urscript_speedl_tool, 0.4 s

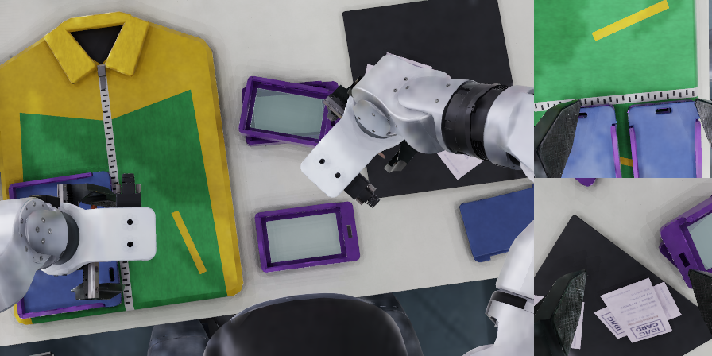R 106 941 187, -4 100 -3, -73 -1 68, 71. L -151 914 70, 35 94 1, 5 0 -100, 79. Camera 987, 0 99 15, 100 0 0

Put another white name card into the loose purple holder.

speedl(in_tool([-0.117, 0.011, 0.011, -0.01, -0.20, -0.69]), a=5) # right
rq_move(34) # right
speedl(in_tool([0.000, 0.000, 0.000, 0.00, 0.00, 0.00]), a=5) # left
rq_move(6) # left
